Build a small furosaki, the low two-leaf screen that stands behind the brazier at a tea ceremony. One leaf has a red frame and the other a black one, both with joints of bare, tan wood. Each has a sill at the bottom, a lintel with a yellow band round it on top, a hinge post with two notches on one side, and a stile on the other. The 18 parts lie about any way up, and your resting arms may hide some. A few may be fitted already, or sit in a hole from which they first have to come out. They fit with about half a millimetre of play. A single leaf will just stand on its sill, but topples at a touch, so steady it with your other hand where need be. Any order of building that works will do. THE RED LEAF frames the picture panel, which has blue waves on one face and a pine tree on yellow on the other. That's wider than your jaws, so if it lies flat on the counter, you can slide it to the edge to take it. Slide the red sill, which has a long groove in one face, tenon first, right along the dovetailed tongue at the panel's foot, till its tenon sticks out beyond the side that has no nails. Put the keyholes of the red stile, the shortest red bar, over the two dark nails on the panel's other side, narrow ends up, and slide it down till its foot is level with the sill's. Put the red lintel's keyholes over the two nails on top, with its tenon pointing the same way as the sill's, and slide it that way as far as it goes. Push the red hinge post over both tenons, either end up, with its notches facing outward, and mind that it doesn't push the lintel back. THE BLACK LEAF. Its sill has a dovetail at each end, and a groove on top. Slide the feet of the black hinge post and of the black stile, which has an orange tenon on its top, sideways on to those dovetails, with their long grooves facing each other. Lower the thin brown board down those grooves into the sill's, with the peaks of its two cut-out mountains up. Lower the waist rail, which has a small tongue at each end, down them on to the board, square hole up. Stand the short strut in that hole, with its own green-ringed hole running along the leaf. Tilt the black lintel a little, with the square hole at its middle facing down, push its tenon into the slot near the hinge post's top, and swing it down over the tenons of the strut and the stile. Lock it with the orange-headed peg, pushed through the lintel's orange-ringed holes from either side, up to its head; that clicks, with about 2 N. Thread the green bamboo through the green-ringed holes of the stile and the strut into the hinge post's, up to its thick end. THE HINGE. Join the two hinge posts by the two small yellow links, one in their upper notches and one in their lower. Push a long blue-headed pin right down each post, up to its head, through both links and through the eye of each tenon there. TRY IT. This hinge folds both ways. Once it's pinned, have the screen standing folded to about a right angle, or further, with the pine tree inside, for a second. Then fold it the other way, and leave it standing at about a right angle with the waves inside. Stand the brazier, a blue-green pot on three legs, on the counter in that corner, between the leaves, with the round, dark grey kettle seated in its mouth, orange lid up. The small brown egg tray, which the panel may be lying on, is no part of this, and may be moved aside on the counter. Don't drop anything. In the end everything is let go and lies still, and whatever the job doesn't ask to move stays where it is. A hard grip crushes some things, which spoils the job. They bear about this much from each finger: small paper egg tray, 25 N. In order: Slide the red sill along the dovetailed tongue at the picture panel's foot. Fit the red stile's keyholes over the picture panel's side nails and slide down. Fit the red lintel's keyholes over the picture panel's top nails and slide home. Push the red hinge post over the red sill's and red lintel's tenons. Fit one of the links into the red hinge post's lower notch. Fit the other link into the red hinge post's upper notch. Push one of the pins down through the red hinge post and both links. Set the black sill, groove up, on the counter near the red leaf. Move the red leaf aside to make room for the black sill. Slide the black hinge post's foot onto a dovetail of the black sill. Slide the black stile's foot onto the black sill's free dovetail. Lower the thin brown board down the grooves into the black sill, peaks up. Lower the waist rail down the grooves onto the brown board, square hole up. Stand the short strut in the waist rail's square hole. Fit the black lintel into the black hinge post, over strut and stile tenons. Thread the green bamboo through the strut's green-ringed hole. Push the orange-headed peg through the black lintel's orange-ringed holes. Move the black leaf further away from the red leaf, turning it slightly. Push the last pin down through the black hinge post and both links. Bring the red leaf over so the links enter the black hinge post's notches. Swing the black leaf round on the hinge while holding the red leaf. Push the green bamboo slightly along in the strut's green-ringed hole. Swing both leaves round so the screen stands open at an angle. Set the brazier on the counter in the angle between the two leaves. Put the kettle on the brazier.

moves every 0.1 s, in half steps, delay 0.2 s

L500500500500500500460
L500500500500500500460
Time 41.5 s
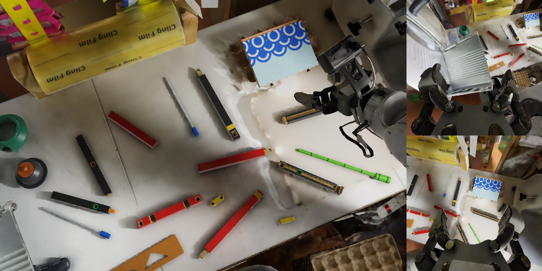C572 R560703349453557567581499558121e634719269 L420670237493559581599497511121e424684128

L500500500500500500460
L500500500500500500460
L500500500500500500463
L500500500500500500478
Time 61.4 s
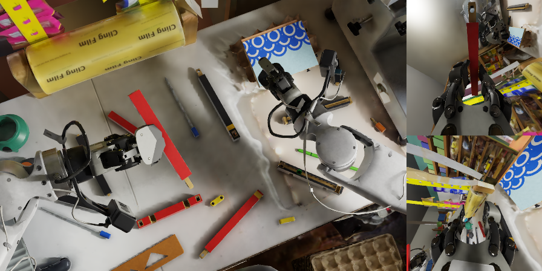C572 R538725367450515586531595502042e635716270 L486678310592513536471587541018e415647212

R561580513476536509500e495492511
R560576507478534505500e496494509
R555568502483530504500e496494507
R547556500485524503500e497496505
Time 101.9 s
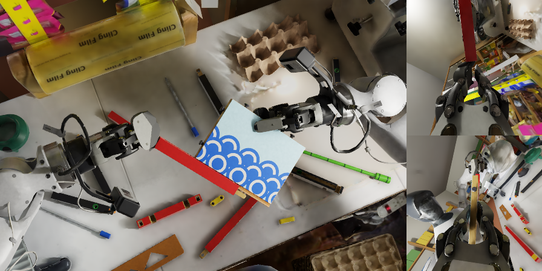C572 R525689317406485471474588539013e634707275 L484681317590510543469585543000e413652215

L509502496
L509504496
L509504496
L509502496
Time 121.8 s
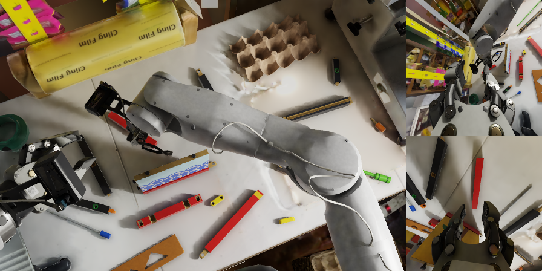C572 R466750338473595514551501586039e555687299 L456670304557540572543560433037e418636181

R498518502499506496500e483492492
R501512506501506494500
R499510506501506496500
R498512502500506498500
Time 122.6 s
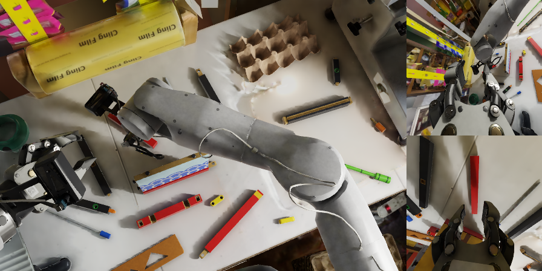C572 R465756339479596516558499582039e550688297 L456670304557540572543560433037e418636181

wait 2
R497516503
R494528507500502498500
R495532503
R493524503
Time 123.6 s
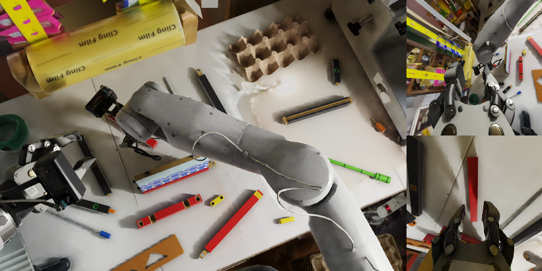C572 R464762340480597516559498581039e546692295 L456670305557540572543560433037e418636181

R498514502
R498514502
R498512502
R498506502498500500468
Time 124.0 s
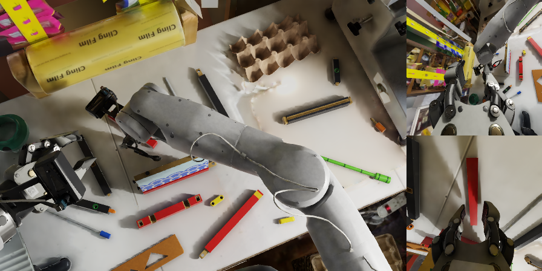C572 R463765340480597516559498581039e545693295 L456670305557540572543560433037e418636181

R500502500498500500468
R500500498500500500479
R500500498500500500488
R500500498500500500488
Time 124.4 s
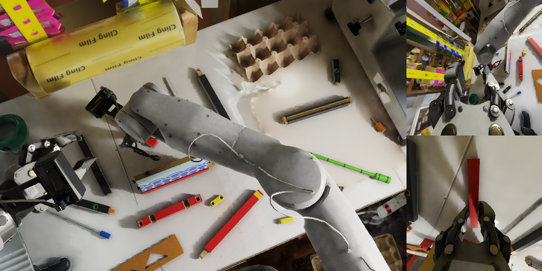C572 R463766341480597516559498581019e544694294 L456670304557540572543560433037e418636181

R500500498500500500488
hold
hold
hold
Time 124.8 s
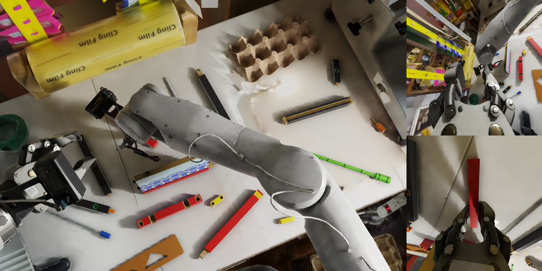C572 R463766341480597516559498581019e544694294 L456670304557540572543560433037e418636181

hold
R506468501502498500490
R510436502504496501490
R528422510513492505490
R546428512521486509490
R558440515523484509490
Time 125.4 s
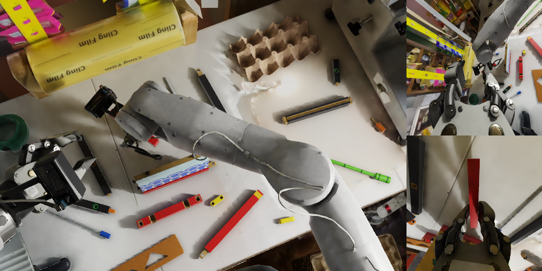C572 R465759340480596518557497582019e549690296 L456670304557540572543560433037e418636181

R558444517523484509490
R555446512521484507490
R555446512521484507490
R553446512523484509490
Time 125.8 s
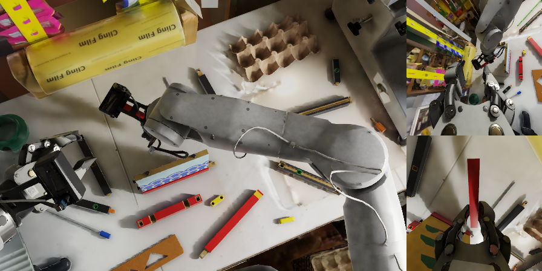C572 R475748342471591529547487587019e568682301 L456670304557540572543560433037e418636181

R555446512523484509490
R555444512521484507490
R553444512521486507490
R551444511523486509490
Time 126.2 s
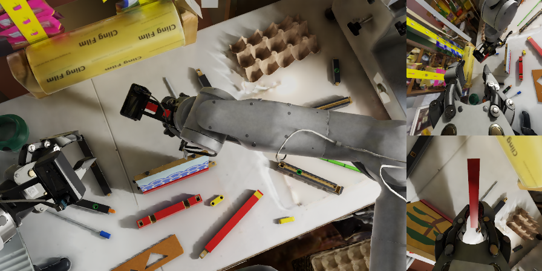C572 R485738344462584539537475590019e585677301 L456670304557540572543560433037e418636181

R551446509521484509490
R553446510521484509490
R553444512523486509490
R553444512521486509490
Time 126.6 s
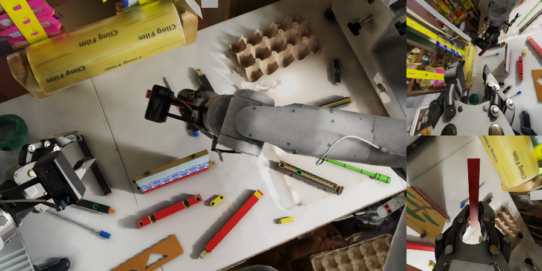C572 R494727345453575546528463589019e600675297 L456670304557540572543560433037e418636181

R553444512521486509490
R555444512523486509490
R553444510521486509490
R555446510521486509490
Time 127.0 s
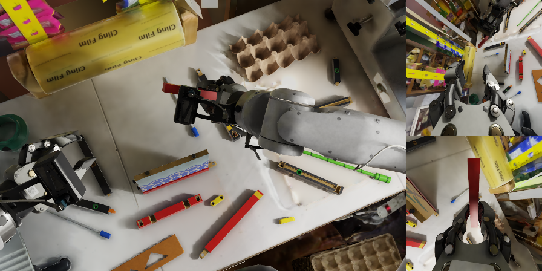C572 R504717347443565550520451585019e615676291 L456670304557540572543560433037e418636181

R557448512523486509490
R563456512523486509490
R567462513523486509490
R567476513521488509490
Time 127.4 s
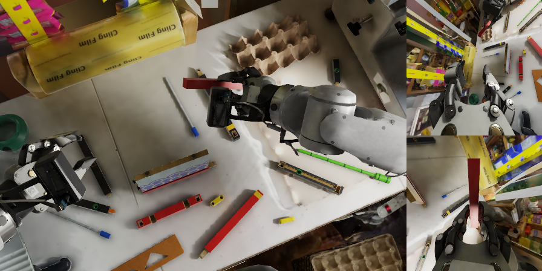C572 R515707348433553552512439578019e627681282 L456670304557540572543560433037e418636181

R559488511517490508490
R549496509513492507490
R529500506505496503490
R523502505504498501490
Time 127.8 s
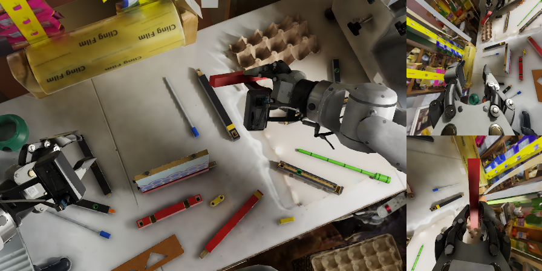C572 R526702350425542552508429570019e637687273 L456670304557540572543560433037e418636181

R521498505508496502490
R525500506505496503490
R521502505503496503490
R519500506504498501490
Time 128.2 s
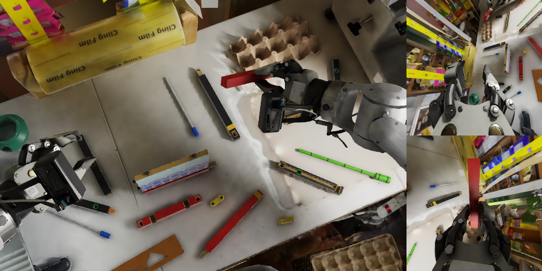C572 R531702350423538551507426567019e640690269 L456670304557540572543560433037e418636181

R517500506504498501490
R515500505504498501490
R517502506504498501490
R514502503
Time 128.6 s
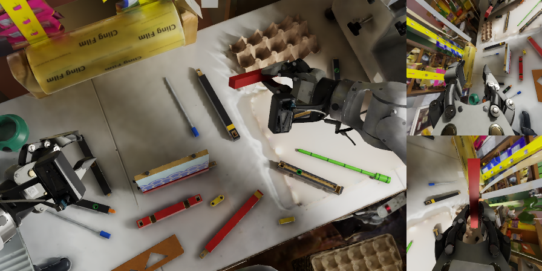C572 R534702351421536550506424565019e641692267 L456670304557540572543560433037e418636181

R507502504
hold
hold
hold
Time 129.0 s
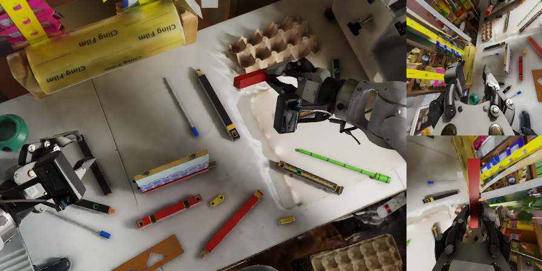C572 R536702351421535550506423564019e642693266 L456670304557540572543560433037e419636182

L501500513501500504500e506494511
L511502541505504513500e517484543
L536508580507512522500e534474589
L574524609509522524500e548478634
L623546621511534525500e560496663
L670570613510544521500e568522675
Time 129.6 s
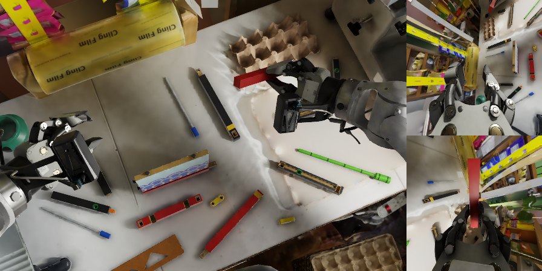C572 R536703351421535550506423564019e642693266 L461671316556542571533568434037e423634193

L703584590508550510500e573546670
L706584558506550501500e572562647
L676574528503542497500e562562610
L612546510501524494500e539544564
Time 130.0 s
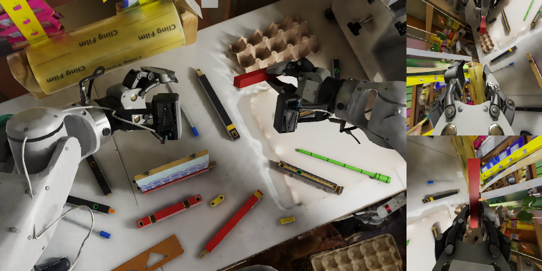C572 R536703351421535550506423564019e642693266 L495683336570545555503576435037e436637224

L546518504501510496500e515520526
L510502502
hold
hold
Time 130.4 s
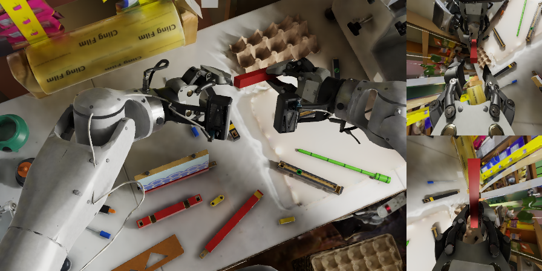C572 R536703351421535550506423564019e642693266 L514691339579542544495577436037e443645237

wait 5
L507504504
L513506505498498500500
L515508507
L513506507
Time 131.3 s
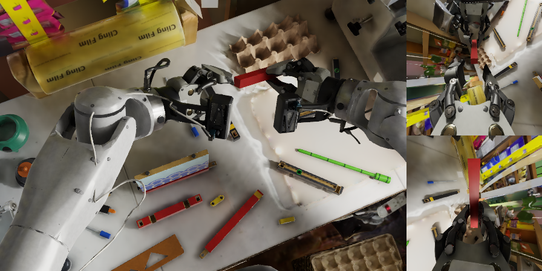C572 R536703351421535550506423564019e642693266 L515691339579542544495576436037e444645238

L511506506
L509506506
L507506506
L507504506500500502500
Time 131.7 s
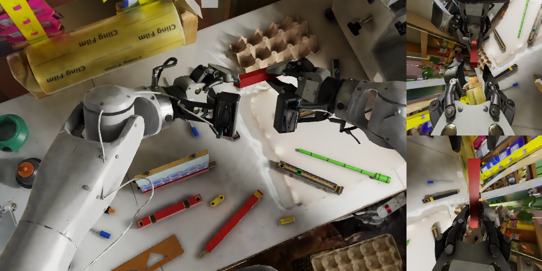C572 R536703351421535550506423564019e642693266 L518693340579542544495576435037e446646239

L507502506
L507502506
L507506506
L507506506
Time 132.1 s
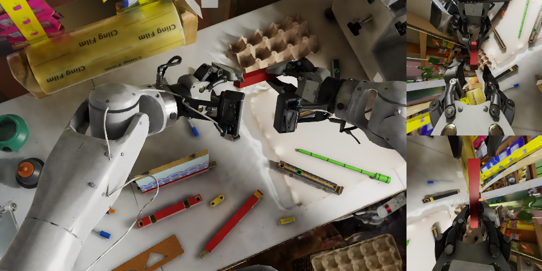C572 R536703351421535550506423564019e642693266 L519693341579543544495576435037e447647240

L507504506
L507502506
L507504506
L507504506
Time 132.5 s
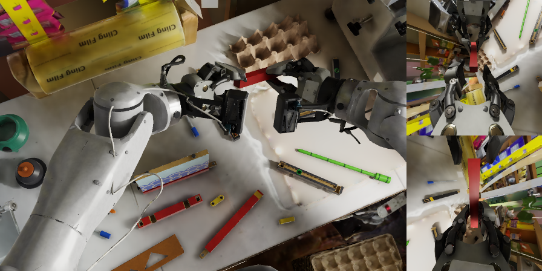C572 R536703351421535550506423564019e642693266 L520694342579543544494576435037e448648241

L505504505
L505502503
L502502502498498500470
L500500502500498500470
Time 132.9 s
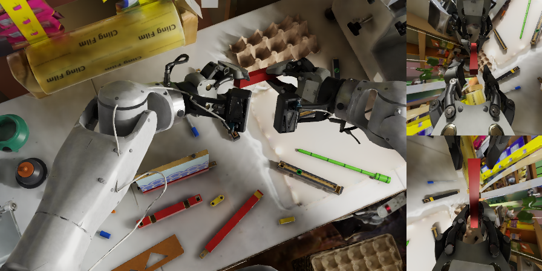C572 R536703351421535550506423564019e642693266 L522695343579543544494576435037e449648242

L500500502500500500481
L500500500500500500489
L500500500500500500489
L500500500500500500489
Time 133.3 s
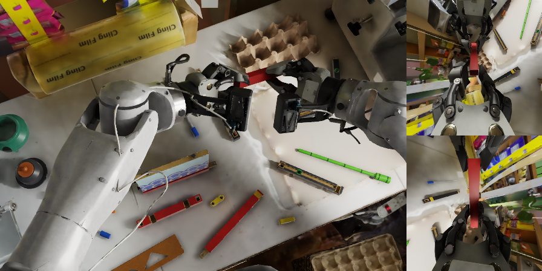C572 R536703351421535550506423564019e642693266 L522695343579543544495575435018e449648242

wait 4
R500498500500500500514
R500498500500500500514
R500500500502500500511
hold
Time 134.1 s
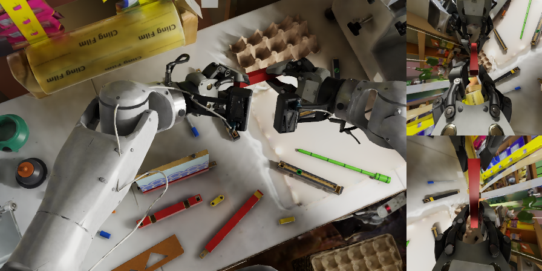C572 R536703351421535550506423564025e642693266 L522695343579543544495575435018e449649242

hold
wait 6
R514494493
R523490487
R527484488
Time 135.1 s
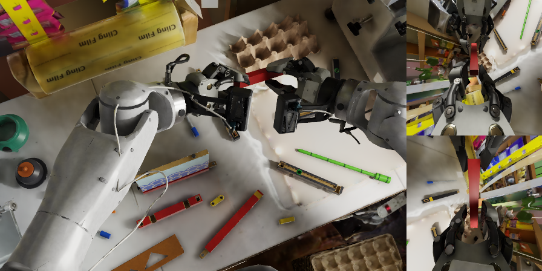C572 R536703351421535550506423564031e642693265 L522695343579543544495575435018e449649242

R516488493
R513488495
R512490492
R513488495
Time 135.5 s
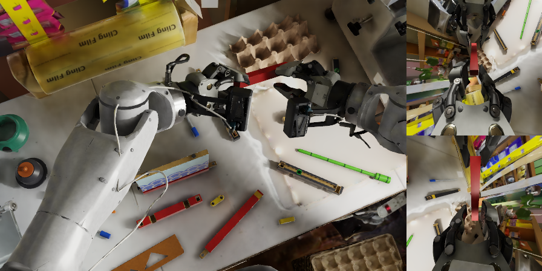C572 R540701348421535550506423564031e644695262 L522695343579543544495575435018e449649242

R511490494
R511490494
R511490494
R511490496
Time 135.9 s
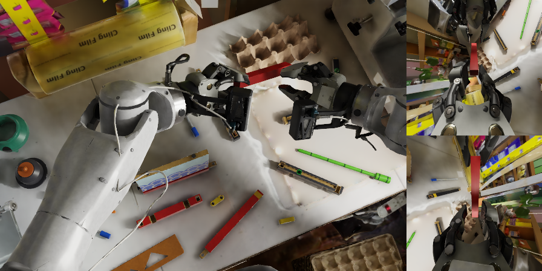C572 R542700347421535550506423564031e645696260 L522695343579543544495575435018e449649242

R507492497
R504496499
R502496500
R500496500
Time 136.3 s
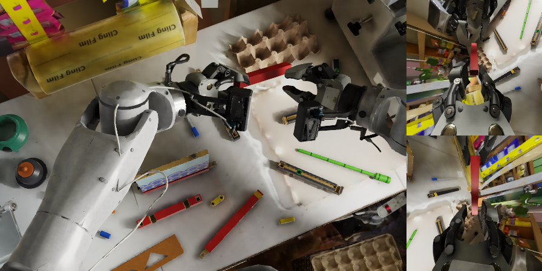C572 R544699346421535550506423564031e645697259 L522695343579543544495575435018e449649242

R500496500
R500496500
hold
hold
hold
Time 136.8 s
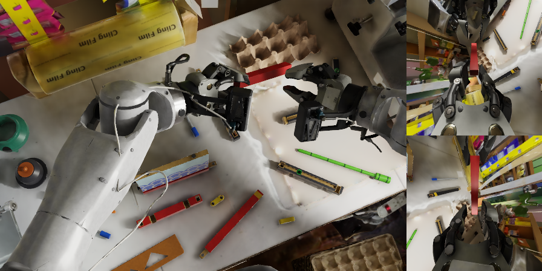C572 R544699346421535550506423563031e645697259 L522695343579543544495575435018e449648242

hold
L489500494
L478500487
L472498486
L472498486
L478500487
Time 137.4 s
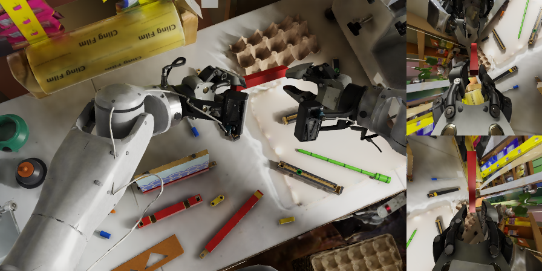C572 R544699346421535550506423563031e645697259 L520696341579543543495575434018e447648241

L481500484502504502490
L484502478503506503490
L483502476503504503490
L483504474503504503490
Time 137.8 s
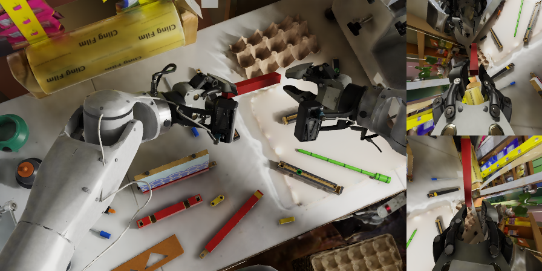C572 R544699346421535550506423563031e645697259 L517696338579544542493575435018e445646239

L486500479503504503490
L488506479503510505490
L489508477507514508490
L484512478506514510490
